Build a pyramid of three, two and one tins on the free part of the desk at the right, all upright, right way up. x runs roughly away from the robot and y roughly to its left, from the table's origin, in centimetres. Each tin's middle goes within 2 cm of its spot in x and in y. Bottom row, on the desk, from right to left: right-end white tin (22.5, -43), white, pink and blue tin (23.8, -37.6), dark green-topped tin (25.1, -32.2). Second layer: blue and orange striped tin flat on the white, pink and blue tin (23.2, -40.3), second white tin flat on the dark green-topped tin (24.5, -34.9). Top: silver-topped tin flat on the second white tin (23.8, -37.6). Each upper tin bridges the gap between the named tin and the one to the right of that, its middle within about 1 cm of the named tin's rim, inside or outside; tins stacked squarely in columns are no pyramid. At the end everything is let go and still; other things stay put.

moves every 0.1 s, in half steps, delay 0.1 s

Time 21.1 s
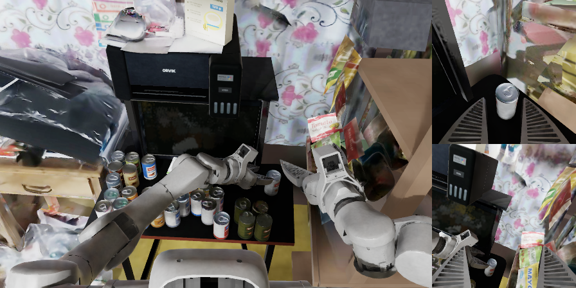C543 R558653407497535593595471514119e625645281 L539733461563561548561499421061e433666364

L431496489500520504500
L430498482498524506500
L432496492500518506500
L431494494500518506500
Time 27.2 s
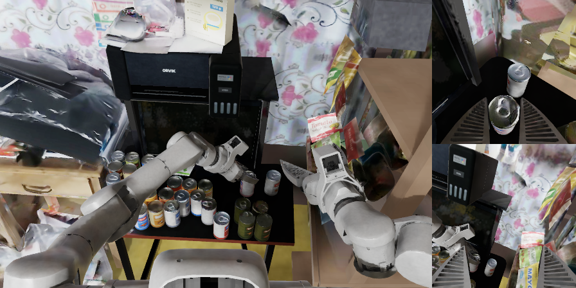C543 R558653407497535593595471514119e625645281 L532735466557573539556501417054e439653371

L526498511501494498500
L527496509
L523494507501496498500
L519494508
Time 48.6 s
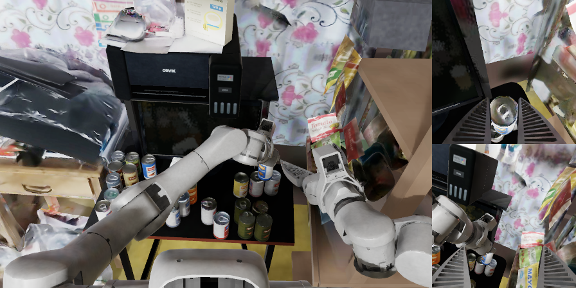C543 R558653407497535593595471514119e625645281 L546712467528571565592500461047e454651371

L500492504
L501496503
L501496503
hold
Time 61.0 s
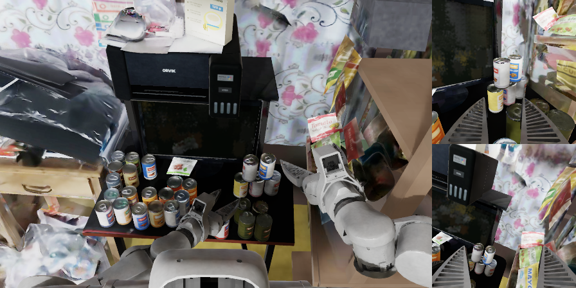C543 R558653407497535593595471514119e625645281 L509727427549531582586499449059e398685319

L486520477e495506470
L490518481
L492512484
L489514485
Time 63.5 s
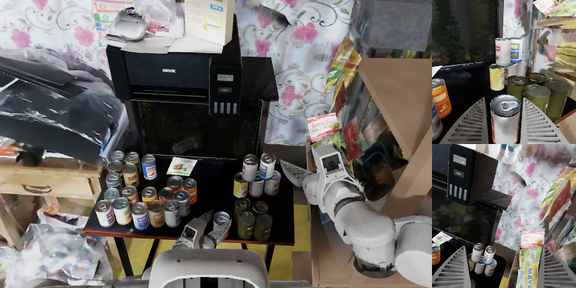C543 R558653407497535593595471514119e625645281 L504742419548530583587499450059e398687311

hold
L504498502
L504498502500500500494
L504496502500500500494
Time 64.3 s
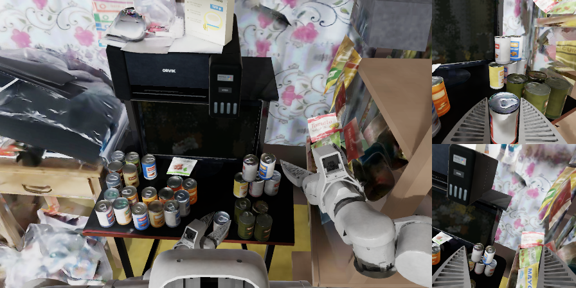C543 R558653407497535593595471514119e625645281 L504742419548530583587499450051e398687311

L500498500500500500494
L504474510500500500494
L507448520500500500504
L508414538
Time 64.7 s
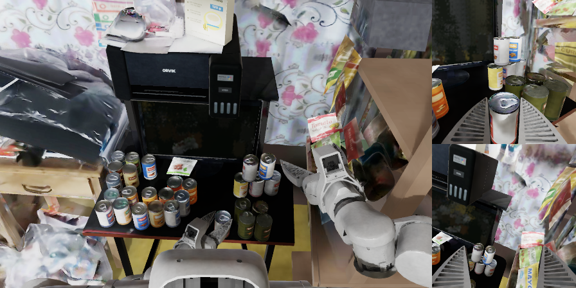C543 R558653407497535593595471514119e625645281 L505739419548530582587499450051e398687312

L514398545500496500500e505500519
L517388548e516506524
L526390543501498498500
L522388546
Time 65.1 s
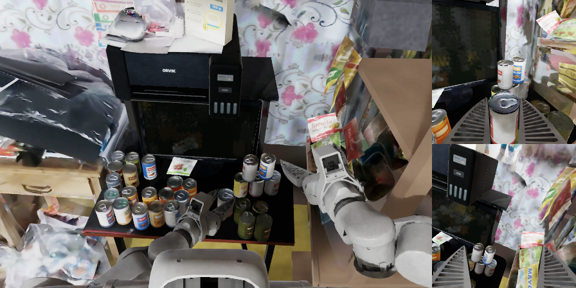C543 R558653407497535593595471514119e625645281 L508720428546531583588499452051e400686317

L522384548503496499500
L531392556
L543400563503496499500
L546434566503494499500e574508563
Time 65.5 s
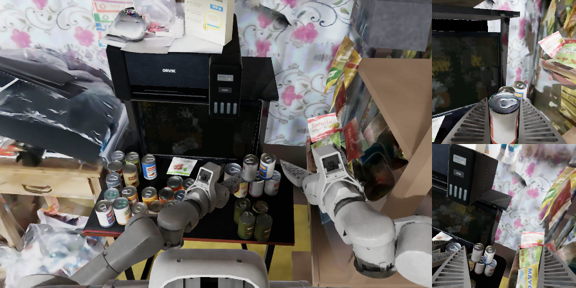C543 R558653407497535593595471514119e625645281 L513700437544531584589499454051e407687327

L550466562e572508551
L553488554499496497500
L537490537
L536490538501496498500
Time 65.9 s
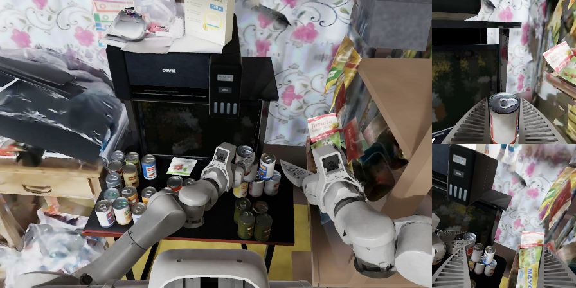C543 R558653407497535593595471514119e625645281 L523694449542530586590499457051e420688338

L538498546
L540494544503496499500
L532492537
L523492522
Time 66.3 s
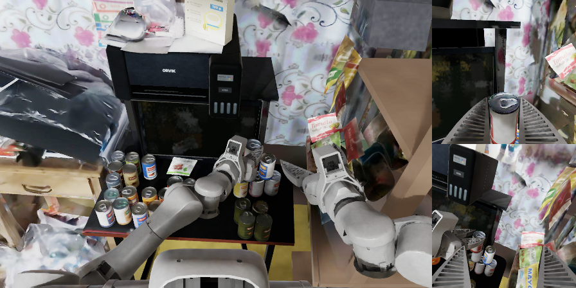C543 R558653407497535593595471514119e625645281 L531695457539530587591499459051e428686344

L518492520
L518496520500498500500
L517496518
L514494514
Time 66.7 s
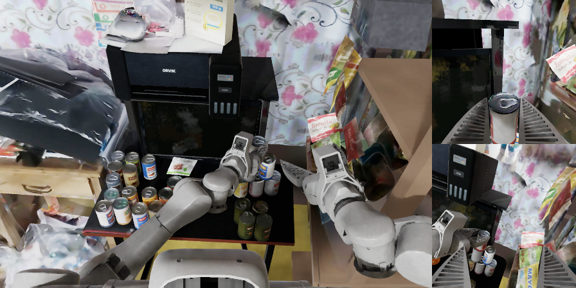C543 R558653407497535593595471514119e625645281 L534695460539530587592499460051e432684347

L510496513
L509496510
L509496510
L509496510501498498500
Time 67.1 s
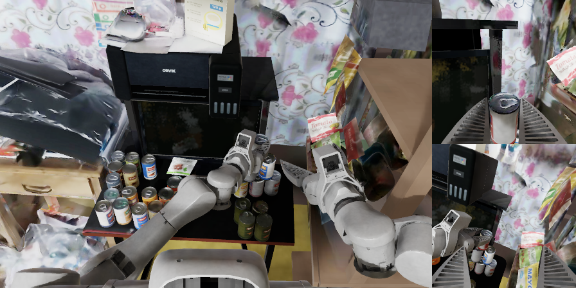C543 R558653407497535593595471514119e625645281 L536695463538530587592499460051e435683349

L510496508
L509498506
L502498505
L498496504
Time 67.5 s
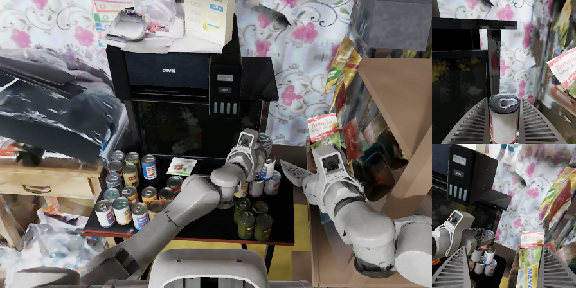C543 R558653407497535593595471514119e625645281 L537695464538530588592498461051e436683350

L499496502
hold
L498506504
L500516504
L501518503
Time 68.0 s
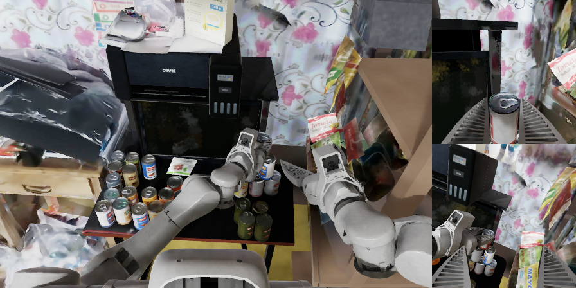C543 R558653407497535593595471514119e625645281 L537695464538529588592498461051e436683350

L498516499
L499510497499500502514
L499510497499500502509
L498508499499500502505
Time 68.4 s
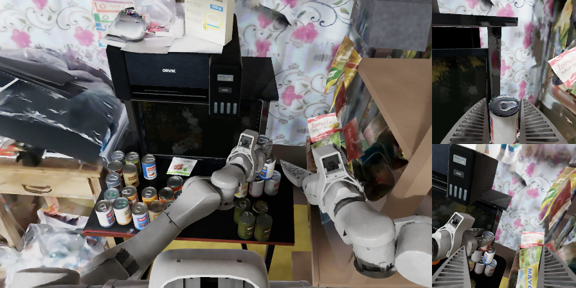C543 R558653407497535593595471514119e625645281 L537696464538529588592499461057e436683350

L498508499
L498508499
L498508499
L493478491503500499500
L490450483505500498500
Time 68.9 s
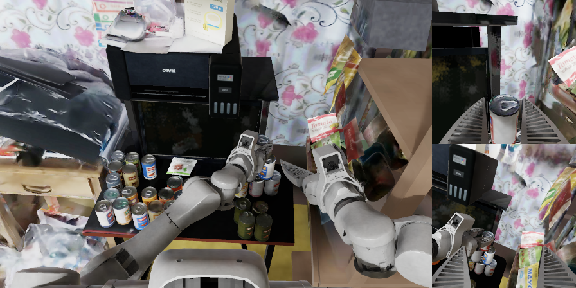C543 R558653407497535593595471514119e625645281 L537695464538529588592499461060e435683349

L471462465503504497540
L458488448498510499540
L455504447497510501522
L458506450497508501500
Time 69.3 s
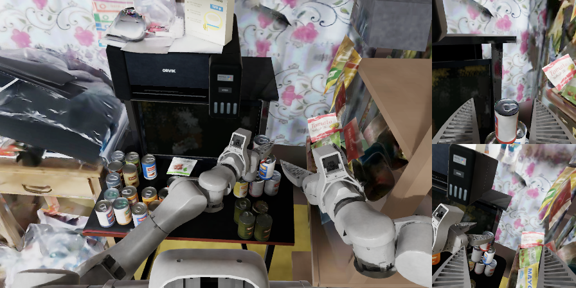C543 R558653407497535593595471514119e625645281 L530688456542527587590499457098e427685345

L463510453496508500500
L467510459497508501500
L475510466497506501500
L482508475497504501500e482508475
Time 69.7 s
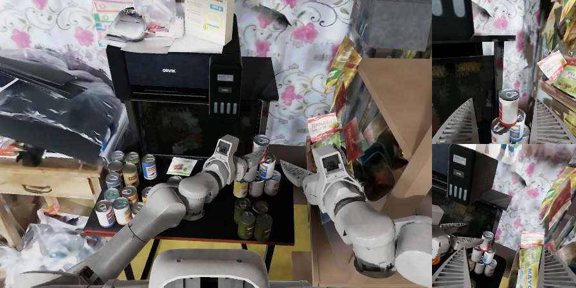C543 R558653407497535593595471514119e625645281 L523689448546528584588499452099e418686339

L487506479497504501500e487508479
L488506482
L487504484498504499500
L492504484
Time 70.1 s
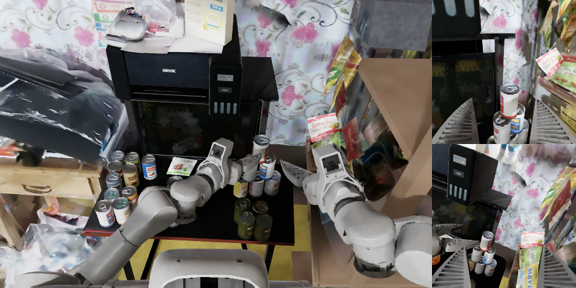C543 R558653407497535593595471514119e625645281 L521689445548529583587499450099e415687336

L492504488
L494504489
L494504489497502501500
L494504489
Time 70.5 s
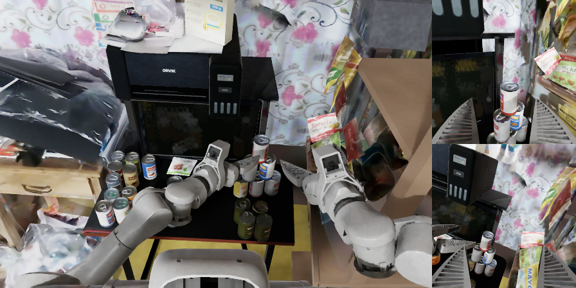C543 R558653407497535593595471514119e625645281 L519689444548529583587499450099e413687335

L495502491
L499502493
L500502496
hold
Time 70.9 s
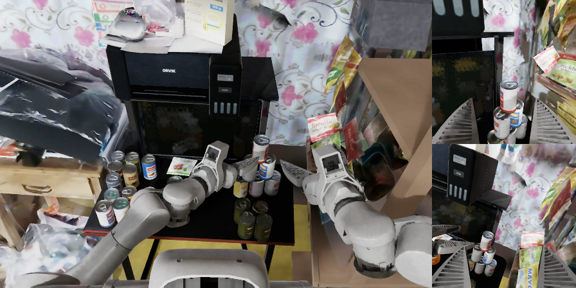C543 R558653407497535593595471514119e625645281 L519689443548530582586499449099e412687334

hold
hold
hold
hold
hold
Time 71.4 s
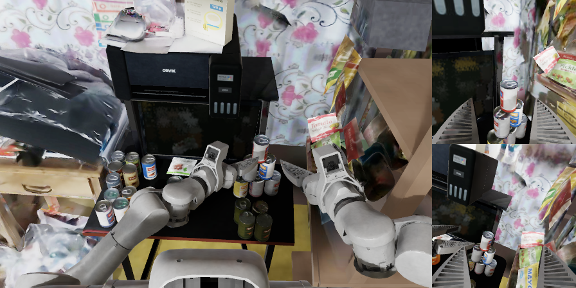C543 R558653407497535593595471514119e625645281 L518690442549530582586499449099e412687334

hold
hold
hold
hold
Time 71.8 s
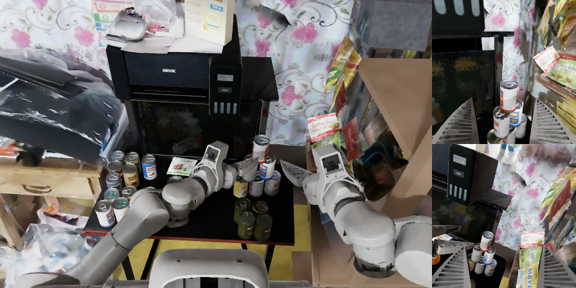C543 R558653407497535593595471514119e625645281 L518690442549530582586499449099e412687334

hold
hold
hold
hold
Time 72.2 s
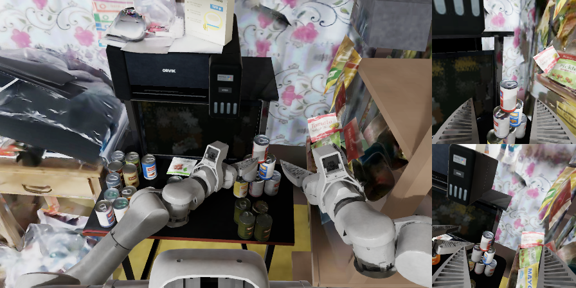C543 R558653407497535593595471514119e625645281 L518690442549530582586499449099e412687334

hold
hold
hold
hold
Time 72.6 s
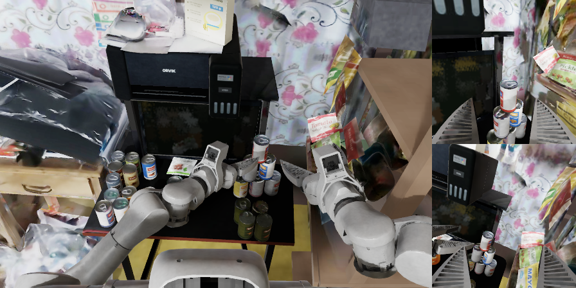C543 R558653407497535593595471514119e625645281 L518690442549530582586499449099e412687334

done
